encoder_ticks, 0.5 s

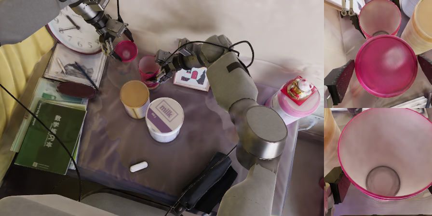R joints 3 82 -66 31 43 9 -61, 557 94 124, -12 70 -70, 99 16 0, 79. L joints -12 -51 59 -56 -27 -1 73, 567 177 216, -7 -48 -87, -99 15 0, 81. Camera 159 -82 1090, 27 9 -96, 30 -95 0
2078,2976,1292,2398,2537,2154,1355,79,1907,1464,2725,1415,1741,2036,2875,81

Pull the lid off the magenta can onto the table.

2076,2994,1276,2304,2523,2292,1225,38,1907,1464,2725,1415,1741,2036,2875,40
